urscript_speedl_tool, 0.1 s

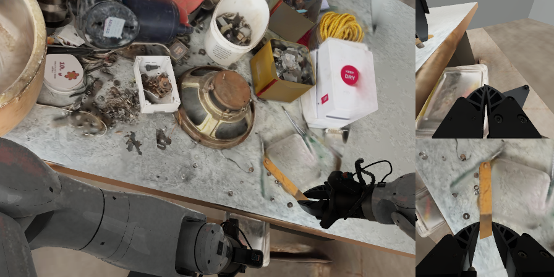R 569 679 188, -26 94 21, 64 0 77, 23. L 425 738 52, 77 64 -4, -12 8 -99, 2. Camera 692, 38 84 38, 91 -41 0

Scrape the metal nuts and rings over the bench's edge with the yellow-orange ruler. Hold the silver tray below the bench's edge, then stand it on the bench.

speedl(in_tool([-0.005, -0.013, -0.002, -0.04, 0.00, 0.11]), a=5) # right
rq_move(255) # right
speedl(in_tool([0.003, -0.006, 0.003, 0.00, 0.00, 0.00]), a=5) # left
rq_move(255) # left
